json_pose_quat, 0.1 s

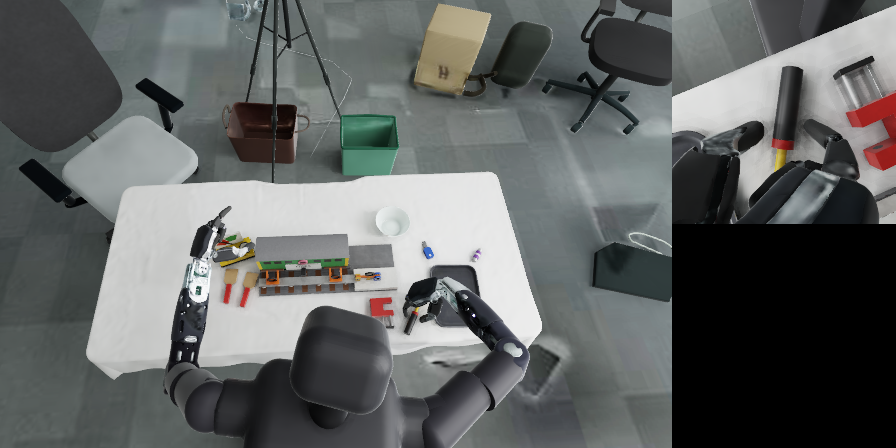R 295 -250 18, -43 14 -89, 27 96 2, 36, tips 17 13 127, 21 78 147, 6 39 86, -11 34 83, -29 33 81. L 457 279 247, 73 -66 -19, 64 56 52, 97, tips -35 -22 121, -43 99 140, -11 34 85, 6 36 82, 22 39 80. Camera -10 -12 1197, 46 2 -89, 7 -100 2
{"right": {"position": [0.295, -0.250, 0.018], "rotation": [0.226, -0.128, -0.965, -0.040], "gripper": 0.036, "thumb": [0.017, 0.013, 0.127], "index": [0.021, 0.078, 0.147], "middle": [0.006, 0.039, 0.086], "ring": [-0.011, 0.034, 0.083], "little": [-0.029, 0.033, 0.081]}, "left": {"position": [0.457, 0.279, 0.247], "rotation": [0.634, 0.466, 0.614, -0.057], "gripper": 0.097, "thumb": [-0.035, -0.022, 0.121], "index": [-0.043, 0.099, 0.140], "middle": [-0.011, 0.034, 0.085], "ring": [0.006, 0.036, 0.082], "little": [0.022, 0.039, 0.080]}}

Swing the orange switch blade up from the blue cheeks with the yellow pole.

{"right": {"position": [0.295, -0.251, 0.018], "rotation": [0.226, -0.129, -0.965, -0.040], "gripper": 0.044}}
